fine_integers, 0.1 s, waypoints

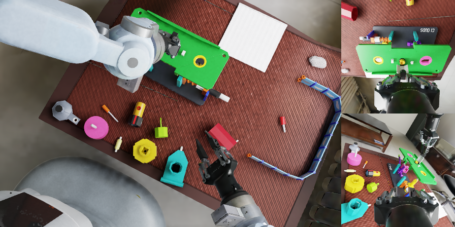R 374 -204 177, 57 68 -47, 80 -32 51, 32. L 561 -25 223, 50 -7 -87, 4 100 -5, 17. Camera 266 -169 1118, 13 7 -99, 45 -89 0
37436,-20396,17726,-19029,-17531,-15359,3159,56143,-2543,22277,338,26204,-827,1695

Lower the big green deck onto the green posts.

37403,-20345,17747,-19006,-17471,-15457,3182,56306,-2558,21567,375,26201,-831,0
